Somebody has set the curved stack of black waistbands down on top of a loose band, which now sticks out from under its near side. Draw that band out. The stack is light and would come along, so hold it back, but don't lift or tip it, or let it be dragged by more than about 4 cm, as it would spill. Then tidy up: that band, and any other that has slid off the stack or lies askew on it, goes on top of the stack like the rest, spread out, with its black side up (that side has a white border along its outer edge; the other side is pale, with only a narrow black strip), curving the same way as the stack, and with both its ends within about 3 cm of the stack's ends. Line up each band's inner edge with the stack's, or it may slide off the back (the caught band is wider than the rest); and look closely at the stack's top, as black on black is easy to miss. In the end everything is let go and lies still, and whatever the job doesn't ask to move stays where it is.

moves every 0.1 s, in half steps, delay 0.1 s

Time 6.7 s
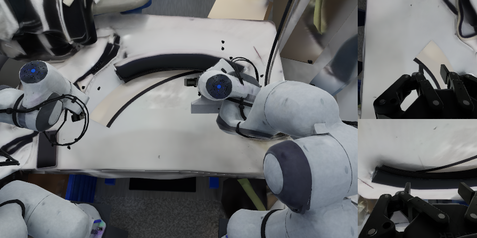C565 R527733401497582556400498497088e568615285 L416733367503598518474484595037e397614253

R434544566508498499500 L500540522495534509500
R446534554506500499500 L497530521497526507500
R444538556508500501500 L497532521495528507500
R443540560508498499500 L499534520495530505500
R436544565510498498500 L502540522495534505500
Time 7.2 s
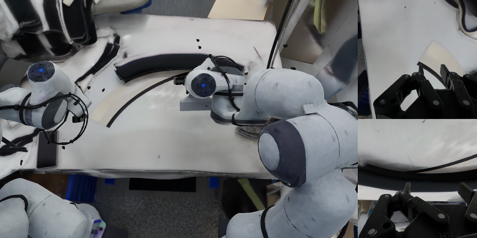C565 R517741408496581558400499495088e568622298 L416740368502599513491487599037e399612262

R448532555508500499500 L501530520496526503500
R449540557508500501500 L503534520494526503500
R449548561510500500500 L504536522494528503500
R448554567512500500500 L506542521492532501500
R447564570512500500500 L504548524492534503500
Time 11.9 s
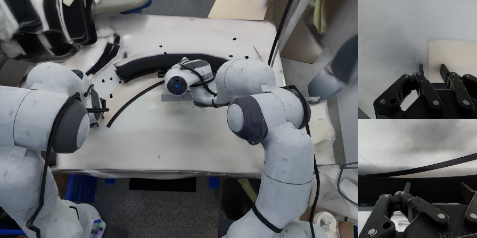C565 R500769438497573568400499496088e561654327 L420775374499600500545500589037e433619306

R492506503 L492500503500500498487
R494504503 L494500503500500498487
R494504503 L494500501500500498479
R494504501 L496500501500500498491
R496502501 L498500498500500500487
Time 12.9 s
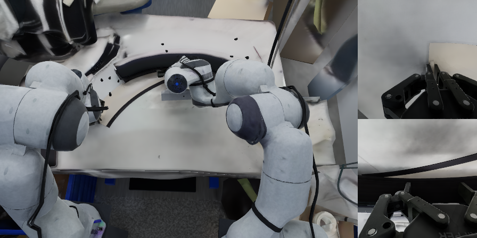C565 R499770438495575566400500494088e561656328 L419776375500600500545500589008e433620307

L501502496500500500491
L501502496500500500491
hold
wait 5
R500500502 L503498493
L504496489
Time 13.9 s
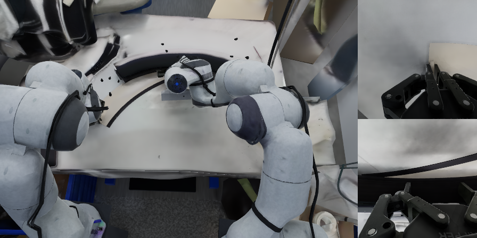C565 R499770438495575566400500494088e561656328 L419776375500600500545500589008e433620307

R501500506 L511490478498498500491
R499500508 L519484466498496500491
R499500508 L530478450498492500491
R499500508 L540474435498490500491
R499500508 L547472427500488498491
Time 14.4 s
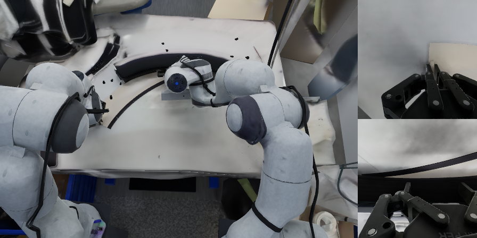C565 R499770438496575566400500494088e561656328 L421775372499600499544501590008e433619306

R499500508 L545472430501486496491
R499502508 L539472443503488495491
R499502506 L533474452503488495491
L530476461503490495491
L527480465501490496491
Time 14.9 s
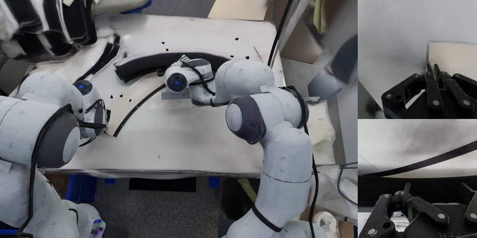C565 R499770439496575566400500494088e561656328 L428774363498600499538502592008e431616299

L523482470501492496491
L522484472501492496491
L517484479501494496491
L517484479501494494491
L519484479501494494491
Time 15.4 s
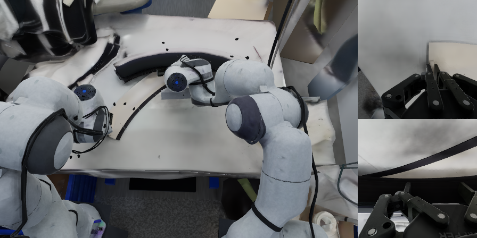C565 R499770440496575566400500494088e561657328 L431773359498600499535501594008e429614296

L518484477501494494491
L517484481501494496491
L513486484501496496491
L510486488501496496491
L509486490
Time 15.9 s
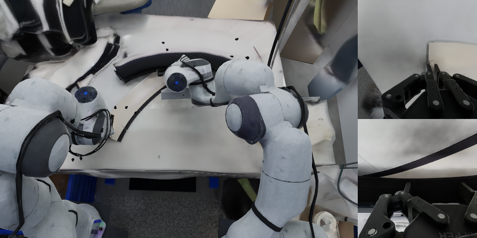C565 R499770440495575566400500494088e561657328 L432773357498600499534501594008e428614295

L509486490
L509486490
L509488490
L507492493
L503496495
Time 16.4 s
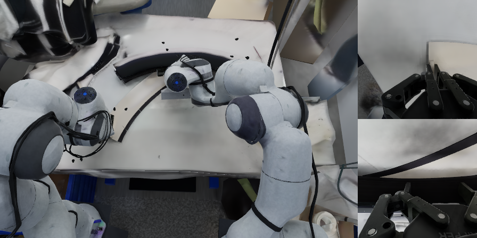C565 R499770440495575566400500494088e561657328 L433772356499600500533500595008e426613293

hold
hold
L499502504
L499502504
L499502504
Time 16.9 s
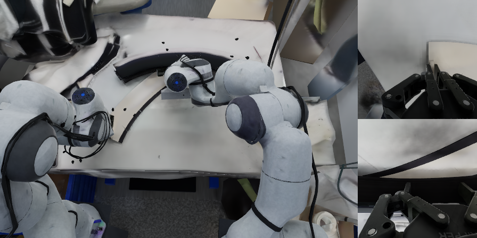C565 R499770440495575566400500494088e561657328 L434771355501600500532500595008e424612292

L499502504
L499502504
L499502504
L499502504
L499502504
L499502504
L499502504
L499502504
L499502504
L499502504
L499502504
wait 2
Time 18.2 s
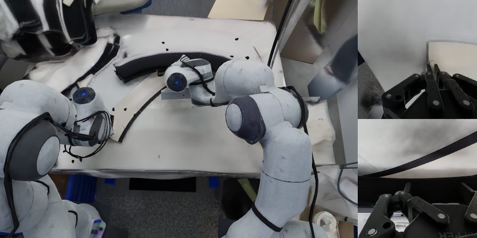C565 R499770440495575566400500494088e561657328 L433771356500600500532500595008e424613292

hold
hold
hold
hold
hold
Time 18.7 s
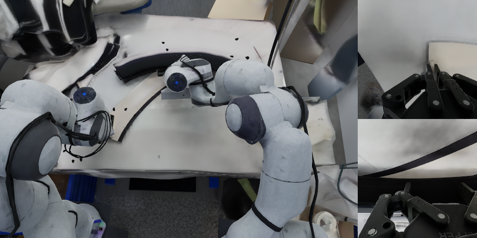C565 R499770440495575566400500494088e561657328 L433771356499600500533500595008e425613293

hold
hold
hold
hold
hold
hold
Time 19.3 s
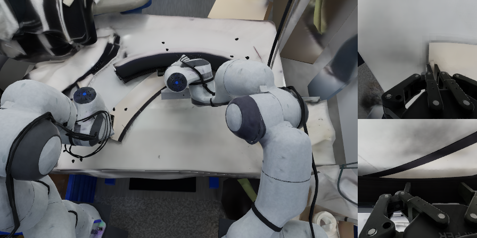C565 R499770440495575566400500494088e561657328 L433771356499600500533500595008e425613293

R502500498
R503500495
R509500492 L503498495
R515500491 L507498493
R519498493 L523496478500494498491
R523498494 L538494463500488498491
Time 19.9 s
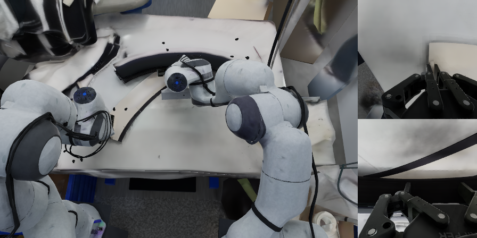C565 R499770440496575566400500494088e561657329 L434771356499600500532500595008e425613293

R522494496 L558492446500484498491
R520494499 L576488431500480498491
R516492497 L568486436501484494491
R512492498 L572486433501484494491
R508492497 L574486431501482492491
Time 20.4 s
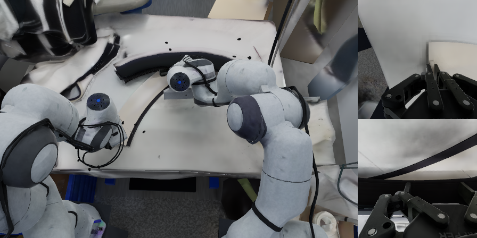C565 R502771440496575566400499494088e561657329 L443771350497600500520501598008e424612291

R506492497 L568486434501482494491
R506492497 L574488431501482494491
R506492497 L577488428499480494491
R505492495 L570490434499482494491
R503492495 L572490431499480496491
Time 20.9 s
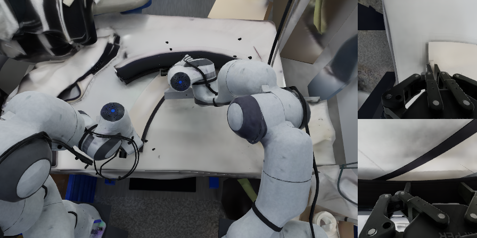C565 R502771440496575566400499495088e562657329 L457770341498600500507500600008e424611287

R503494495 L573490427499478496491
R502496498 L565492430499480496491
L563492425499480496491
L560492421497478496491
L552492424497478496491
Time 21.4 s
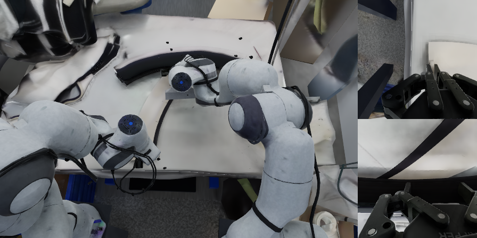C565 R503770440496575566400500493088e562655328 L470770331499600501494499600008e427611285

L551494417497478496491
L548494413498478498491
L541494416498480498491
L540494410498480498491
L537494407498480498491
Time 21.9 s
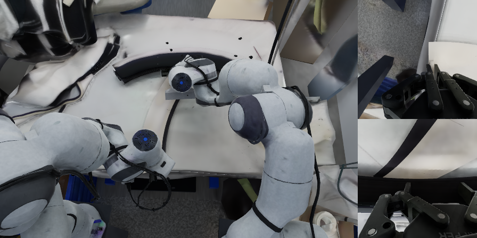C565 R503770439496575566400500494088e562655328 L482770319499600501482499598008e430611282

L530494414498482498491
L529494408498484500491
L529494406498484500491
L524494411498486500491
R498498498 L525494409498486500491
